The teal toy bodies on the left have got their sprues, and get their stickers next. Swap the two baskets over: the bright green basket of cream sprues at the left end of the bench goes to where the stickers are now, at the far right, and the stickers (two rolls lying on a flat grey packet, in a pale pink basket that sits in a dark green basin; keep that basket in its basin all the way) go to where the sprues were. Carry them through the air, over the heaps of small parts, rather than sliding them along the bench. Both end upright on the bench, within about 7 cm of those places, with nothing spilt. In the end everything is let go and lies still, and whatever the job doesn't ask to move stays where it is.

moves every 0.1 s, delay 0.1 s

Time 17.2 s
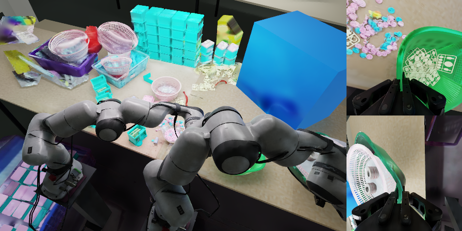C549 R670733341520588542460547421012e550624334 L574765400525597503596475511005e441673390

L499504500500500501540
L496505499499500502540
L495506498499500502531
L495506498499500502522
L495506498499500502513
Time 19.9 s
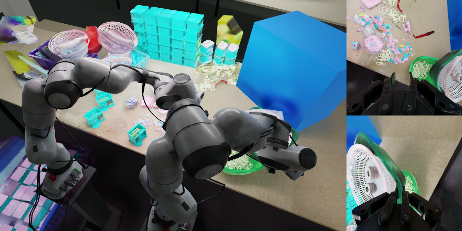C549 R620733380501588548491547412012e522611325 L538720418529595506593470521046e406624392

R418498546499486498490 L397489548503493492494
R419498546499486497490 L399485549503493492500
R420499546499486497490 L406484547504493492494
R421499545499486497490 L412484545504494492500
R422499545499486498490 L429485536504495492500
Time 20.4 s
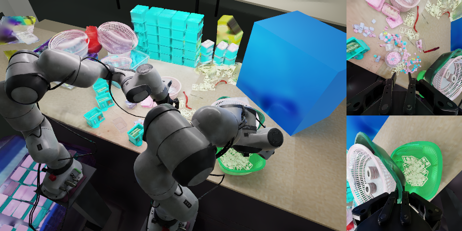C549 R591733401491588547509548413012e512609320 L504717436534594509589465529038e383612385

R423499545500486498490 L444487528504496493500
R425499545500486498490 L466490516503498494500
R426499546501487498490 L483493508503499495500
R433500543501489498490 L494494505503500496500
R440500539501490498490 L499495505502500496500
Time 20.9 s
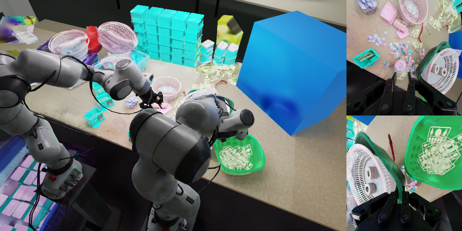C549 R562733420482588543528547416012e507609318 L487715443537592513586461532037e370609378

R454501530501493499490 L501495505502500496500
R465501524501495499490 L502495505502500496500
R482502514 L500496504502500497500
R493503508 L499497503
R501503504 L499498502
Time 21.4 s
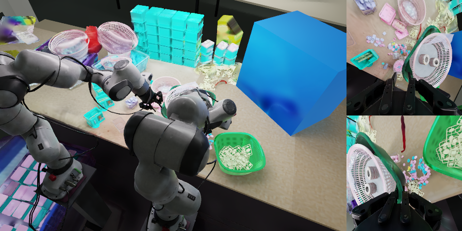C549 R544732430477588542537547420012e506609320 L487714444539591515585458532037e370609378

R503503503
R503503503
R503503503
R502503502
R500503501
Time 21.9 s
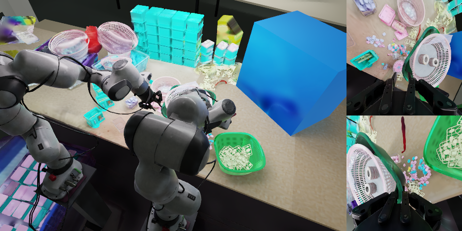C549 R545732430479588542537547420012e506609320 L486713445540591515585458531037e369609377

hold
hold
hold
hold
L506509500
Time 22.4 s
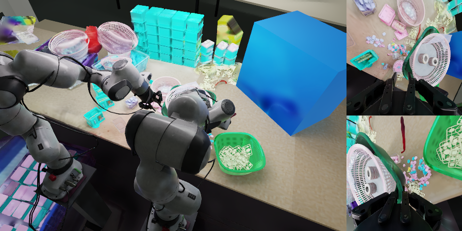C549 R545733430479588542536547420012e507609321 L487714444540591515585458531037e370609378

L511517501
L516527503
L520536505
L521539506
L522538506
L521531506
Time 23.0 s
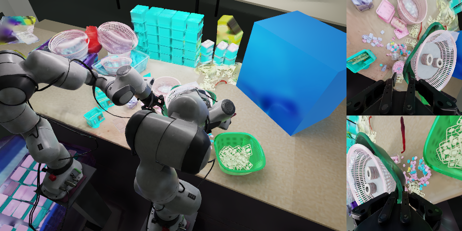C549 R545733430479588542536547420012e507609321 L489723445540591515585458531037e375610382

L521523505
L519516505
L517511504
L514506503
L512503502
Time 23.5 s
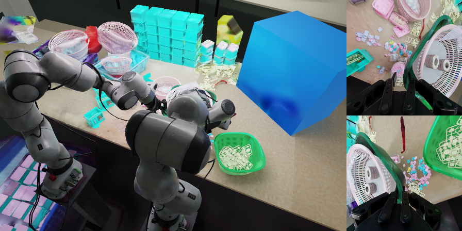C549 R545733430479588542536547420012e507609321 L493731446539591515585458532037e382612387

L510501501500500500463
L509500501500500500463
L508501501500500500465
L505502502500499501475
L501502502500499501485
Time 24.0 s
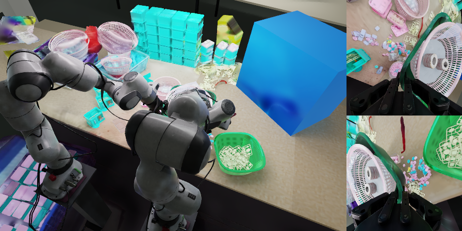C549 R545733430479588542536547420012e507609321 L496731447540590515585457531008e384613388

L499503501499499501492
L498501500499499501493
L498500499500500500493
L497500499
L497500499
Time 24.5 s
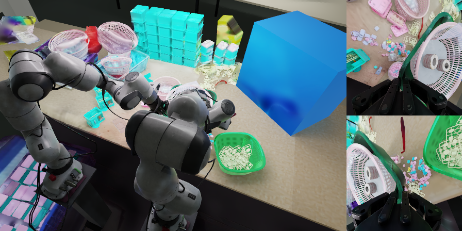C549 R545733430479588542536547420012e506609320 L496731447540591515585458532007e385613389

L497500499
L497500499
L497500499
L497500499
L497500499
L498500499
L498500499
L498500499
L498499499
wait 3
R501500501500500500518
R501500501500500500518
R502500501500500500518
R501504499499500500508 L504496502
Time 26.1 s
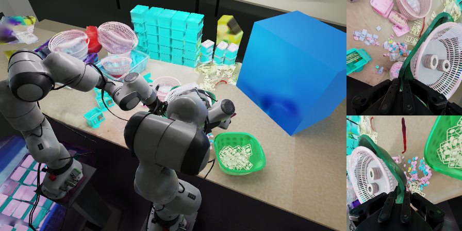C549 R545731431479588544537548420026e506609320 L494733446538591514585459532007e384613388

R500508498 L509490504
R500510497 L510489504
R501510497 L509490504
R501509498 L507493502
R501507499 L504496501
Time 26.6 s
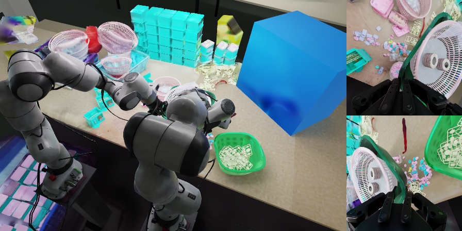C549 R545731431479588543536548420030e506609319 L495732447539591515585458532007e384613388

R502505499 L502499500
R502502500
R505487494
R508473489
R513454479
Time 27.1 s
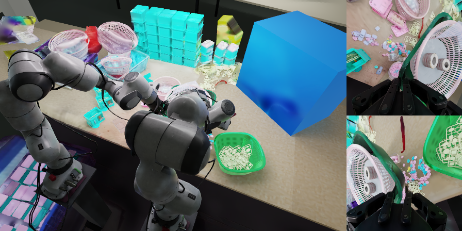C549 R546732429479588542536547419030e505609318 L496731447540591515585458532007e384613388

R514439471
R524444460499502499500 L490500505500499500493
R531456451498505498500 L480500509
R538477445496507497507 L458500518500498501493
R542493443494508497507 L437500526500497501493
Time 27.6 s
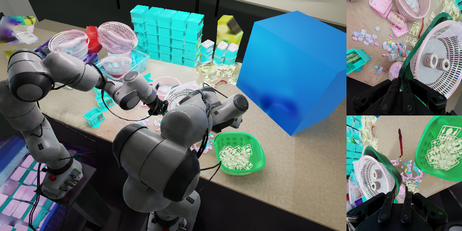C549 R555717419481589541534545418031e500610308 L494731448540590514585457532007e383613388

R543504442493508497509 L417499533500496501493
R543508443492508497500 L404498535501495501493
R543508445492508498506 L399497534501495501493
R543508446492508498500 L398496531500495501493
R544508447492508498507 L400496527499496500493
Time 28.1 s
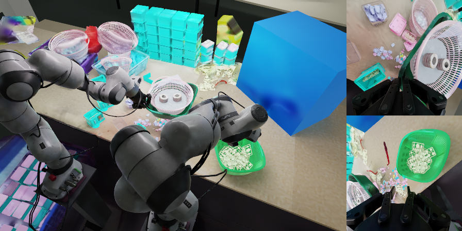C549 R574718399489593536526538411043e496611305 L467732462539591518583458537007e373610384

R547508448491508498500 L402496524498497500493
R548511450491508498507 L404496522498497500493
R550514451491508498500 L405496520498497499493
R548526457491507499507 L406496518498497499493
R548536462491507499500 L407496516498497499493
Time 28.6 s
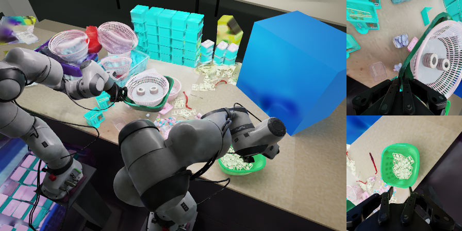C549 R591722379495596529515529406053e499610308 L430732476537591520581458542007e360609378

R541550476493505498500 L407496514498497499493
R534560487494502498500 L407496513498498499493
R523556497495500498500 L407496512498498499493
R516548505497499498500 L407497510498498500493
R511530509 L407497509498498500493
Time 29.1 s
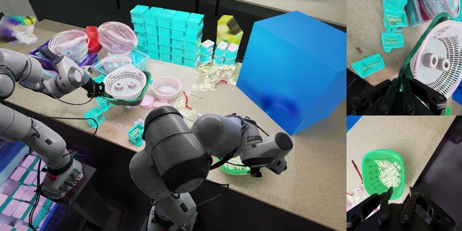C549 R601740369496598521508522403055e511609317 L394732485536590523577457547007e352610373

R509514509501498498500 L408496509498498500493
R509502508502498498500 L407495509498498499493
R508497507502498497500 L406496509497498499493
R507496506502498497500 L405498508497498500493
R505497506502498497500 L404500507496498501493
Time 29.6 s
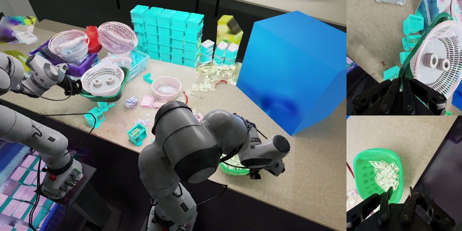C549 R603746370496598520508520402055e517610322 L359731489536590526574455550007e348610372

R504498505502498498500 L403502506496498501493
R502498504 L403503504495498501493
R501499502 L402503503495498500493
L403502502495498500493
L403502502495498500493
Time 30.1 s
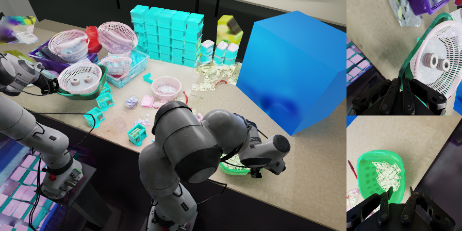C549 R604745372498598522510522403055e517610322 L322731490534590528572456553007e348611381

L403502502495498500493
L404508502495498499493
L404515502495498499493
L419541501494499499493
L435565500494500499493
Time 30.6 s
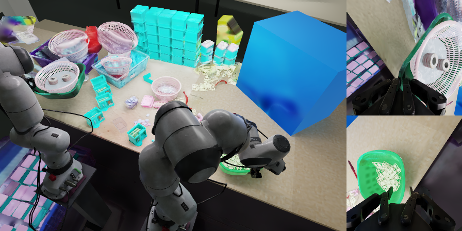C549 R604745372498598522510522403055e517610322 L283731490531590531570456557007e349617407

L463581500494501498493
L484587500494501497493
L496574500495501496493
L499557500497501497493
L498537500498500497493
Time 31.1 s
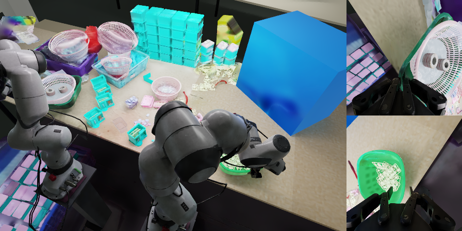C549 R604745372498598522510522403055e517610322 L274757490531591527570459558007e345630428

L497524499
L498515499500499497493
L498511498500499497493
L500507497500499497493
L500505496500499497493
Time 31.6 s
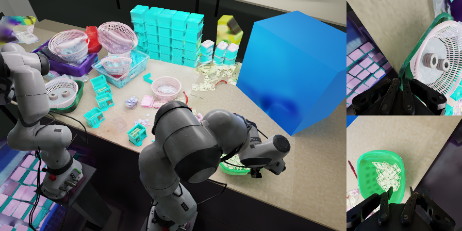C549 R604745372498598522510522403055e517610322 L274766491531591526571460558007e343636433

L501503496500499497493
L501503496500499497493
L501503496499499497493
L502503496499499497493
L502502496499499497493
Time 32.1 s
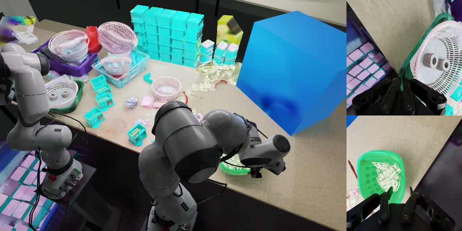C549 R604745372498598522510522403055e517610322 L273767491531591526571459558007e342636433

L502501496
L502500498
L503499499
L503498500
L502499500
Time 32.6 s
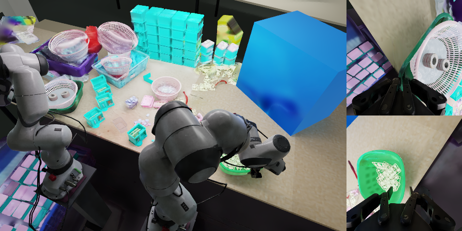C549 R604745372498598522510522403055e517610322 L273767490533591527570458558007e341636433

hold
hold
L500500498
L500500498
R500508501 L500502498
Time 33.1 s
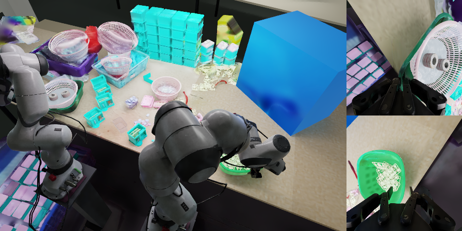C549 R604745372498598522510522403055e517610323 L274767491533591526569458558007e341637433

R500516502 L500504498
R501527504 L500503499500500500522
R502535506 L500503499500500500522
R502540508 L500501500500500500522
R503541508 L499503499500500501512
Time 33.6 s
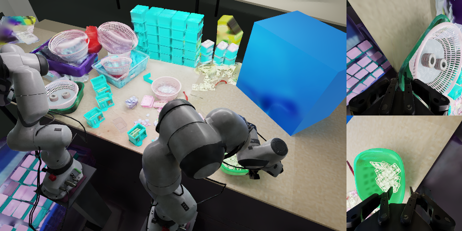C549 R603751373497597523509523403055e521611326 L274767490534590526569457558021e341637433

R503538508498498499500 L497497495
R505533508498498499500 L495491492
R506526508 L490477489
R508519508 L486465485
R508513507 L488466486
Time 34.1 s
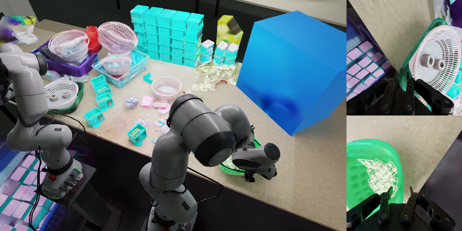C549 R602764374497598522509522403055e528614335 L271763490534590526569457558028e340635431

R508509506 L488463485
R508507506 L489462484
R507506506 L490465484
R507504505 L488462484
R506503505 L488460484
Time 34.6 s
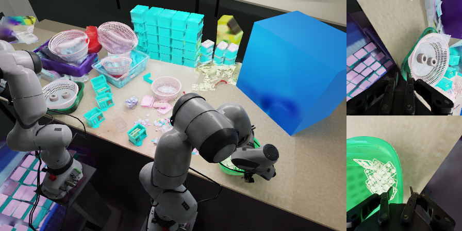C549 R602766375497598521509522403055e530615338 L266749486533590527569457558028e340630425

R506502504 L490468487
R506501504 L492473489499500500540
R506501504 L494478490499500500540
R506501504500499499460 L497488493499500501540
R504502502500499500460 L499495495499500501540
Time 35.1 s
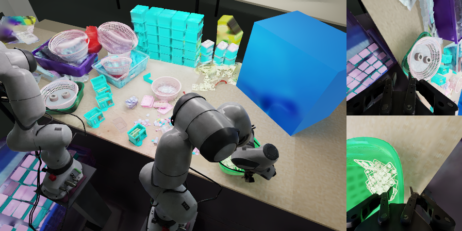C549 R603767376497598521510522403054e531616338 L262737482534590527569457558045e339626420

R503501501500500500460 L502500497498501501539
R501501499500500500460 L503503497498501501529
R500500499500500500468 L502503497498501501520
R500499499500500500478 L502503498498500501511
R500499499500500500488 L502503498
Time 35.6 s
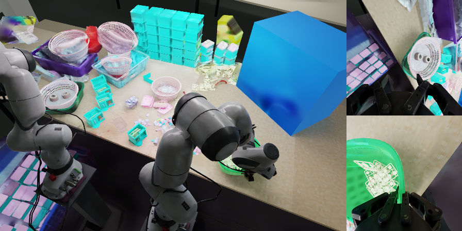C549 R604767376498598521510521403009e532616339 L262736481534590527569457558087e339625419

R499499500500500500495 L502502499
R499499500500500500495 L501502499
R499499500500500500495 L500502499
R499499500 L499502498
R499499500 L499502498
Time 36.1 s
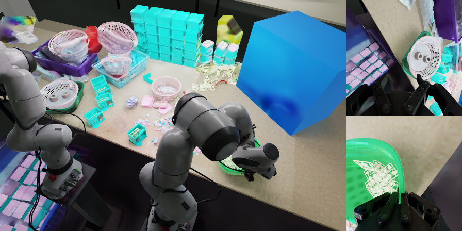C549 R604767376498598521510521403006e532616339 L262736481534591526569458559088e340625419

R499499500 L499502499
R499499500
R499492500
R500485501
R500478502
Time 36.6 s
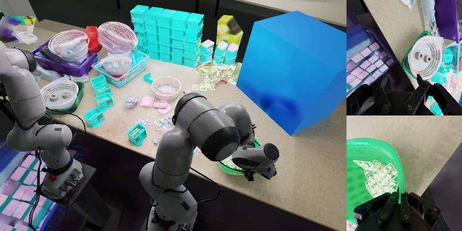C549 R604767376498598521511521403006e532616339 L262736481533591526569458559088e340625419

R500472503
R499469503
R496469503
R494473503502501502495
R492476502502501502495
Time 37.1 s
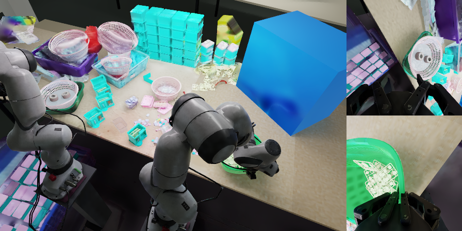C549 R606762377499598520512520403006e529615336 L262736481533591526569458559088e340625419

R491479502
R491479501
R490479501
R491480501
R491483501
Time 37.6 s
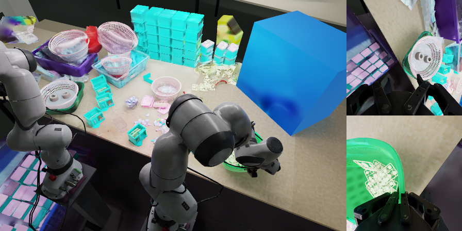C549 R606758377499598520512520403006e527614334 L262736481533591526569458559088e340625419

R490486500
R490488500
R490489500
R491489500
R493489501
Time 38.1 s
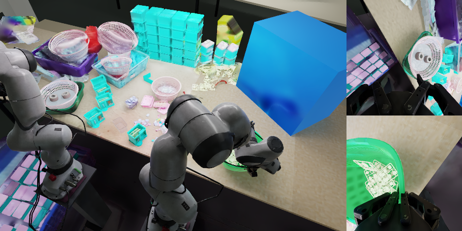C549 R606757377499598521511521403006e526613333 L262736481533591526569458559088e340625419

R495491501
R497495501
R498499500
hold
R501503500
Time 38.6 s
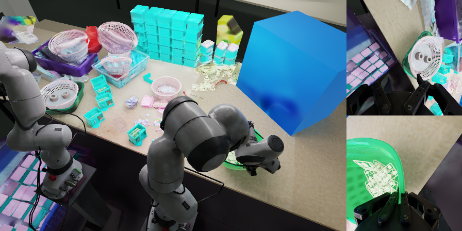C549 R604754378498598522511522403006e523612330 L262736481533591526569458559088e340625419

R502503500
R503502500
R503502500
R503502500
R503502500
R503502500
R503502500
R503502500
R509501510
R515499519
R525497538
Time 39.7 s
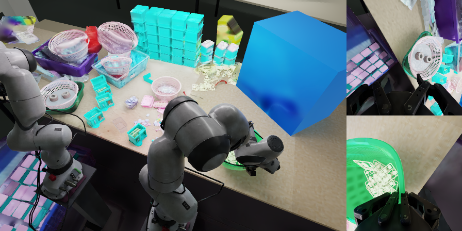C549 R604754378497598522511522403006e524612331 L262736481533591526569458559088e340625419

R532496553
R537496566
R540497572
R542499574
R543500573
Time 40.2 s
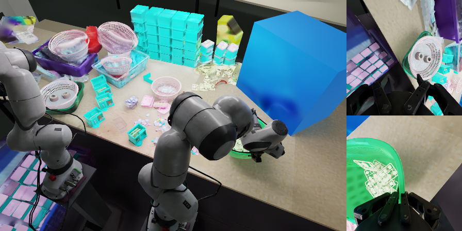C549 R615751397500598521511521403006e530616341 L262736481533591526569458559088e340625419

R543501573
R544502573
R539516565
R535530558
R524541539
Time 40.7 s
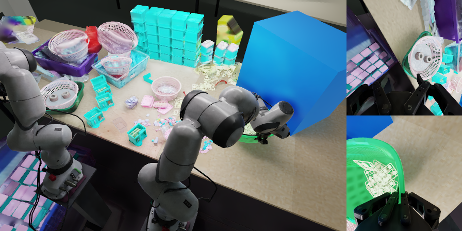C549 R628750421500598522511521403005e539626355 L262736481533591526569458559088e340625419

R515545525
R508539514501501503495
R505530510502501502495
R505519509503501501495
R504512510504501501495
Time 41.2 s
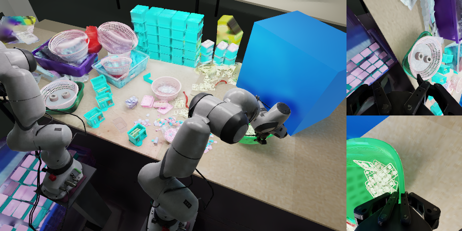C549 R632764427498598517512518402005e547636363 L262736481533591526569458559088e340625419

R503507510505501501495
R503504509505501501495
R502503508505501500495
R502503508504500500495
R501503508504500500495
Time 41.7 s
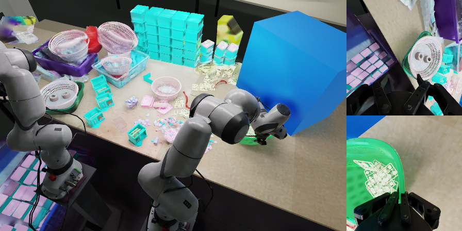C549 R633765427498598518511518402005e548637364 L262736481533591526569458559088e340625419

R501503508504500500495
R501503506504500500495
R501502504
R501501501
hold
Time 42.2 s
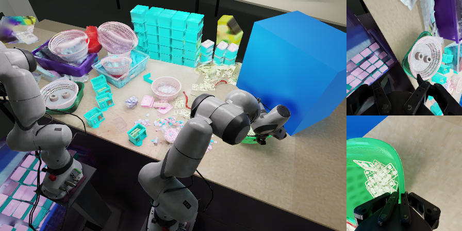C549 R633766429498598521510521403005e548638364 L262736481533591526569458559088e340625419

hold
hold
R499502501
R499504500
R500504500499500500540
R500503499499500500540
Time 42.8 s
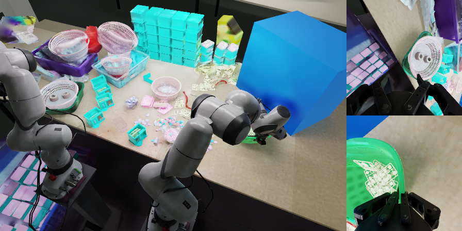C549 R633767430498598522510522403007e549638364 L262736481533591526569458559088e340625419

R500502499499500500540
R498505497499500501539
R496507495498500501529
R496507495498500501520
R496506495498500501511
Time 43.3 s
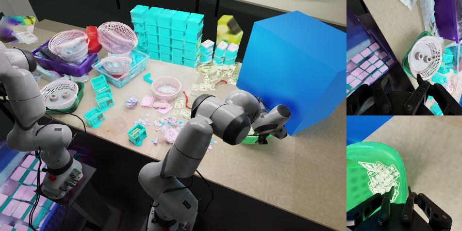C549 R634766430498597522511522403055e549638364 L262736481533591526569458559088e340625419

R497505496
R497503496
R498500497
R498499498
R499498498
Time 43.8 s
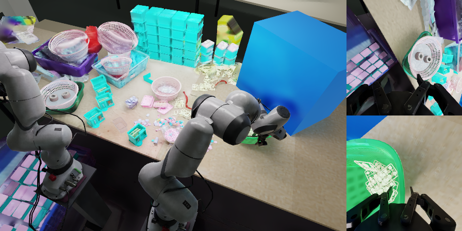C549 R634768430498598522511522403057e549639364 L262736481533591526569458559088e340625419

R499498498
R499498498
R498498498
R498491497
R498483495
R498466492
R498452489
R497439486
R496432485
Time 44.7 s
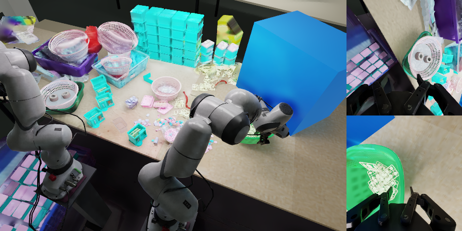C549 R635760428498598520511520403057e547636362 L262736481533591526569458559088e340625419

R494433484
R493436485
R492449487501501501533
R493461490501501501533
R493478494500500501529
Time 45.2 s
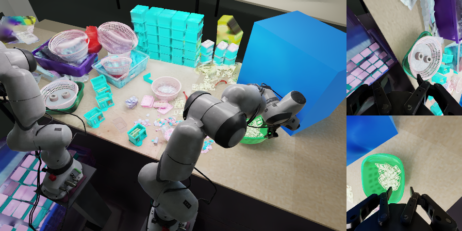C549 R635737423498598521511521403064e541626354 L262736481533591526569458559088e340625419

R494490496500500501520
R496497499500500501511
R497500500
R497499500
R498499501
